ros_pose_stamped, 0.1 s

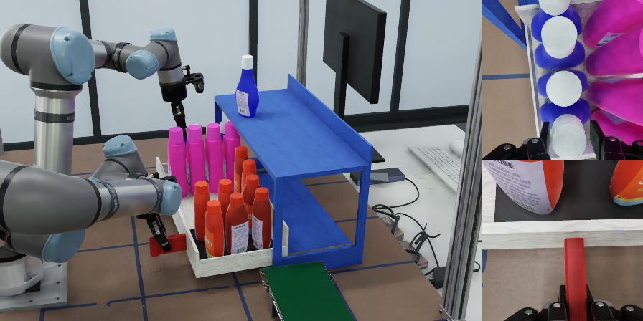R 387 357 66, 31 2 -95, 6 -100 0, 18. L 490 753 211, 14 0 -99, -3 -100 0, 44. Camera 269 -1102 1005, 19 88 -43, 98 -21 0
right_pose: {position: {x: 0.3873, y: 0.3574, z: 0.0664}, orientation: {x: -0.987, y: -0.030, z: -0.159, w: 0.003}}
right_gripper: {position: 0.0175}
left_pose: {position: {x: 0.4898, y: 0.7531, z: 0.2106}, orientation: {x: -0.997, y: 0.015, z: -0.072, w: 0.001}}
left_gripper: {position: 0.0438}

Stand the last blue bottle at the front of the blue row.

right_pose: {position: {x: 0.3884, y: 0.3576, z: 0.0703}, orientation: {x: -0.986, y: -0.029, z: -0.162, w: 0.006}}
right_gripper: {position: 0.0001}
left_pose: {position: {x: 0.4898, y: 0.7523, z: 0.2353}, orientation: {x: -0.997, y: 0.012, z: -0.072, w: 0.001}}
left_gripper: {position: 0.0436}
